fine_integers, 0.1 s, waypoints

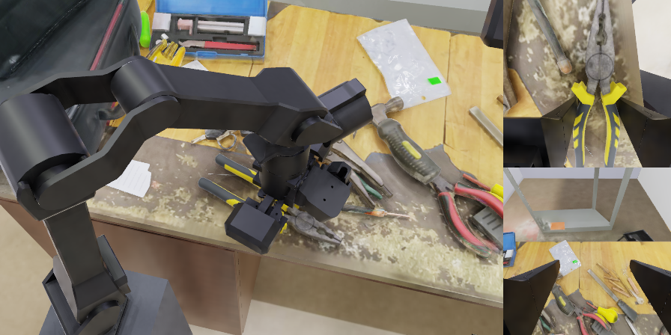R 354 -229 287, 77 -1 -64, -1 -100 0, 86. L 201 36 20, 0 0 -100, -95 31 0, 44. Camera -118 -2 717, 47 11 -88, 23 -97 0
35379,-22910,28701,28412,-51,13264,8600,20127,3562,2001,-18487,25336,-16,4407

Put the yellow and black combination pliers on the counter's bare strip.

35379,-22911,28703,28412,-54,13265,8600,20065,3572,1688,-18434,25358,4,5481
